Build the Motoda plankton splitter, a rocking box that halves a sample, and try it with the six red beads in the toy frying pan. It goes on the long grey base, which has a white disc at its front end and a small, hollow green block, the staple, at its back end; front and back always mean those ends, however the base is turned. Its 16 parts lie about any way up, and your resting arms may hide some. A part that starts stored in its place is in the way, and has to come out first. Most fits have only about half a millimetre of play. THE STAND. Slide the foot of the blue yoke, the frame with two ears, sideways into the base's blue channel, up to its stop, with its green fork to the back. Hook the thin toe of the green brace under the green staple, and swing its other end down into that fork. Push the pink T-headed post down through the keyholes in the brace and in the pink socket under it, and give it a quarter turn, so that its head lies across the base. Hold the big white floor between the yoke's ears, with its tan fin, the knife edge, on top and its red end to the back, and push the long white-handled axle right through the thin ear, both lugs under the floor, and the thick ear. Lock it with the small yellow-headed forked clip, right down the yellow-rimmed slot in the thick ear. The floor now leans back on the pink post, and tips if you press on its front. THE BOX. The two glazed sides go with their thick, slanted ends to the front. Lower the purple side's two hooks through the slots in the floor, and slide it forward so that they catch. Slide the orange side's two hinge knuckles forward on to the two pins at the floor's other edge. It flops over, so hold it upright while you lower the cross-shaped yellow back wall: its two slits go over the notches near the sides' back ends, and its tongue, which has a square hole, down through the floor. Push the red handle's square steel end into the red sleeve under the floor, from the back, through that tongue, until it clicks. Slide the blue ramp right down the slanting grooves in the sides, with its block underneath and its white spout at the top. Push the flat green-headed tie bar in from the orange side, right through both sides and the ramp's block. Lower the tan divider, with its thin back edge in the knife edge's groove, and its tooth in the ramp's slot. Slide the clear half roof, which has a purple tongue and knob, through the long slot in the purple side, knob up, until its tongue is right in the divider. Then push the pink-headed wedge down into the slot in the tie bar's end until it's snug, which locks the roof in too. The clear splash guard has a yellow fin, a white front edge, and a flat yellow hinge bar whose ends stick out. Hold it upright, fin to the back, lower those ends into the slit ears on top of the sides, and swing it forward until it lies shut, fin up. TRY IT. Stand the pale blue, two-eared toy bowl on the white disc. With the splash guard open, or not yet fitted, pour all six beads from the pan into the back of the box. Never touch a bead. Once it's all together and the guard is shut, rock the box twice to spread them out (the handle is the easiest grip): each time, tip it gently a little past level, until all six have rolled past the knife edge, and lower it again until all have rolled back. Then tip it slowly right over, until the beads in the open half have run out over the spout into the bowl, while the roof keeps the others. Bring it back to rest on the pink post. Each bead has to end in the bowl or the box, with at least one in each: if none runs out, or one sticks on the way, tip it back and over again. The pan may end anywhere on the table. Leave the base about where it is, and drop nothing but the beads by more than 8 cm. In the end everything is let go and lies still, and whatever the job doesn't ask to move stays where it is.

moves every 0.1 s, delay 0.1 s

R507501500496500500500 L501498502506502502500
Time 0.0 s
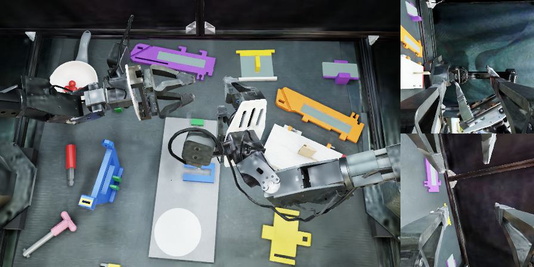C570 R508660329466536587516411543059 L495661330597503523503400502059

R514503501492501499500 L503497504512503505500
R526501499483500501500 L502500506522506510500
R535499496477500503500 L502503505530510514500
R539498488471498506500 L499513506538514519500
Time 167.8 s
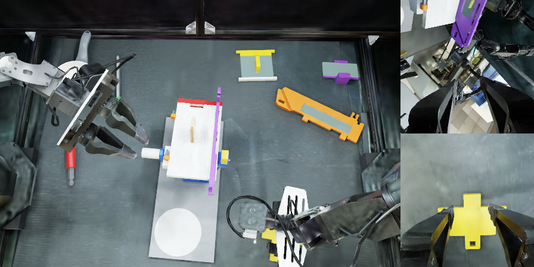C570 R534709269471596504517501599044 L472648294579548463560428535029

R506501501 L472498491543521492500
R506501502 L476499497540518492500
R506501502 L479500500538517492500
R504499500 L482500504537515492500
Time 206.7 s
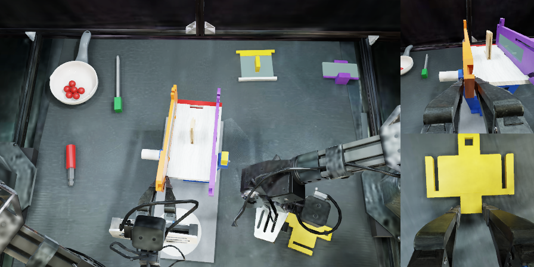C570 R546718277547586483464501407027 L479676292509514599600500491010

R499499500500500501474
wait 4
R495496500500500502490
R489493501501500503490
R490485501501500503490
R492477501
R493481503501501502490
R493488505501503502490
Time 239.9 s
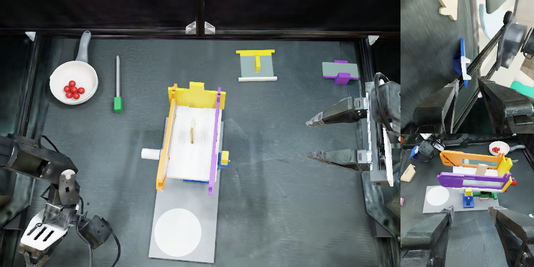C570 R540643299412547509510500600045 L415699249468561428490422439023

L492508496500500504500
L493506499500499505500
L493505500500499505500
L493505501500500505500
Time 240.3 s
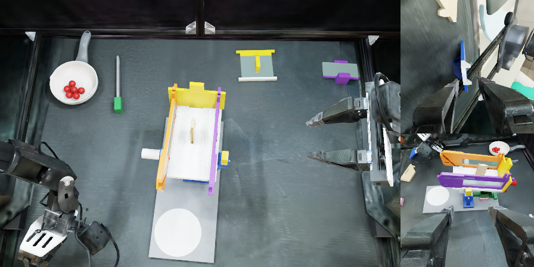C570 R540643299412547509510500600045 L414701247468561427490422439023

L493505501500500505500
L495504501500500503500
L497502500
hold
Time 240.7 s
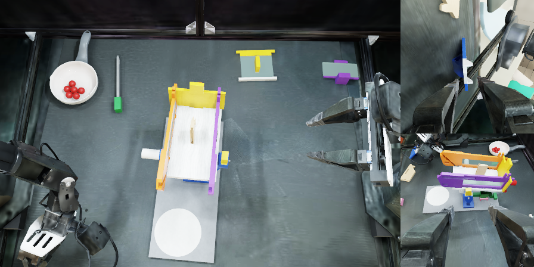C570 R540643299412547509510500600045 L413702248466560428492421439023

hold
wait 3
L496504497
L494509494500499500500
L492511490
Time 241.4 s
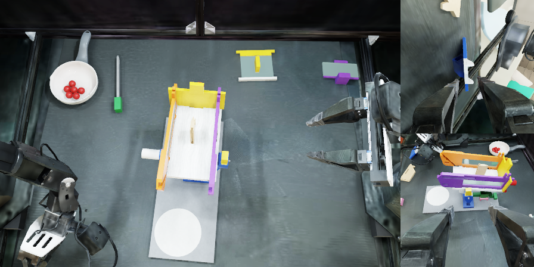C570 R540643299412547509510500600045 L412703247466560427493421439023

L491512487
L492510487
L494509488
L496506493
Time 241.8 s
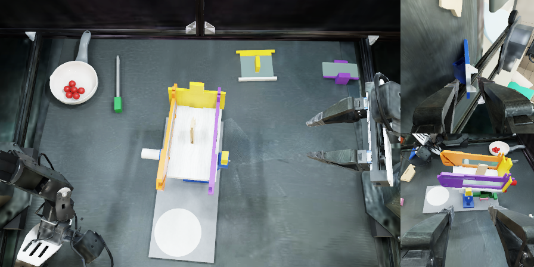C570 R540643299412547509510500600045 L410707243467560427494421439023

L498503496
hold
hold
hold
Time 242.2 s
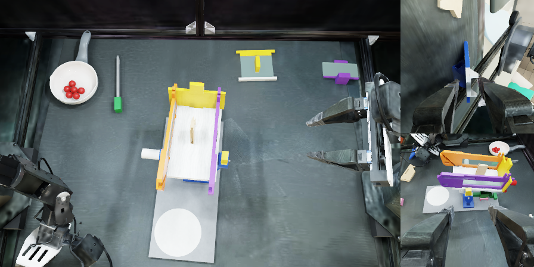C570 R540643299412547509510500600045 L409708242467560427494421439023

L499500500500500500477
L500500500500500500477
L499501500500500500490
hold
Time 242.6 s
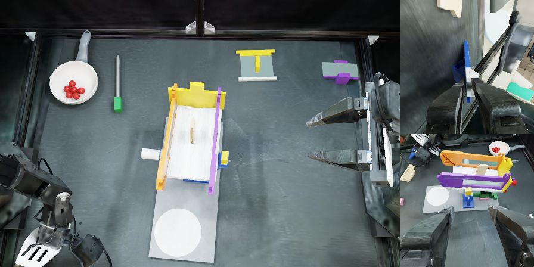C570 R540643299412547509510500600045 L409708242467560427494421439006

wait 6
L504497499500501499496
L508494499499501498496
L507487499
L506480499
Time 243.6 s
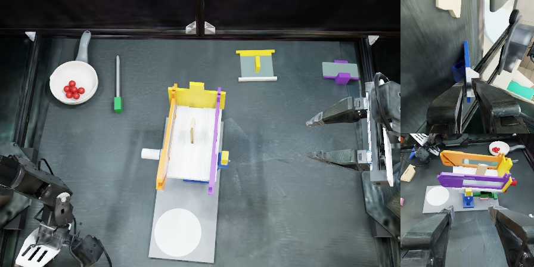C570 R540643299412547509510500600045 L409707242466560427493421439006

L508471500499504494496
L510466500499509490496
L512470501498517485496
L512477503497522482496
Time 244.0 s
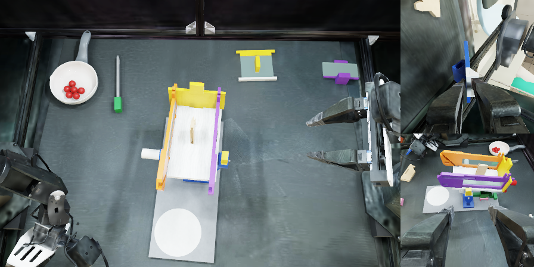C570 R540643299412547509510500600045 L410699242465561429483421440006

L514483504497525481496
L515485504497526480496
L520486506497531478496
L524486508497536475496
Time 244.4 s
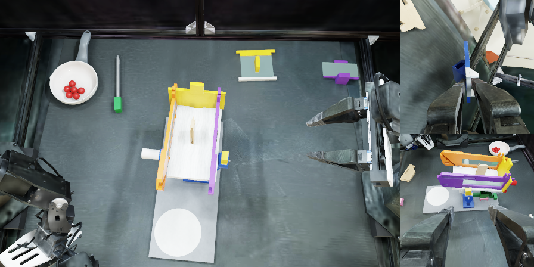C570 R540643299412547509510500600045 L413694244458567439450427454006

L529486511497541474496
L534485512498543473496
L539484514499545474496
L542483515500545475496
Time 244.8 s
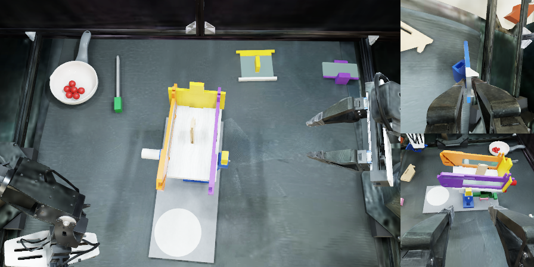C570 R540643299412547509510500600045 L422691248454579459415447493006

L546480516502546476496
L550478516504546476496
L554473516506546478496
L556469515508546479496
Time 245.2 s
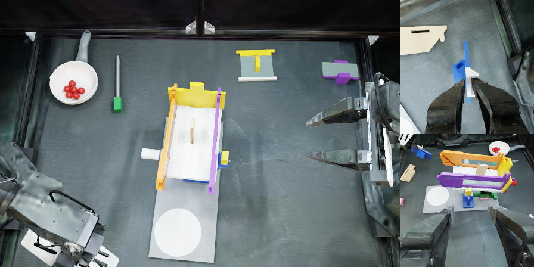C570 R540643299412547509510500600045 L437686254462591486416472545005

L559462516510546480496
L561457515512546480496
L562450515516544481496
L562444515519543482496
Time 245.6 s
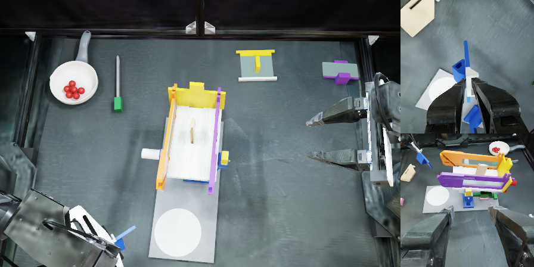C570 R540643299412547509510500600045 L456675260483598514451479585005

L557440514521539484496
L553437514522535485496
L543442515521527487496
L535447515519522488496
